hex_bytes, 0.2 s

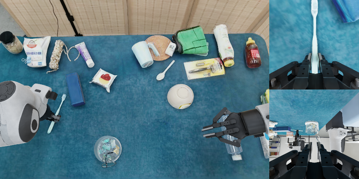R 234 641 101, -90 41 -16, 18 0 -98, 12. L -367 808 186, 0 100 -1, 96 -1 -27, 14. Camera 828, -1 93 37, 100 2 0

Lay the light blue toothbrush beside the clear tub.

800800800800800800DBC7EF7F27D37FE7F9801FF5
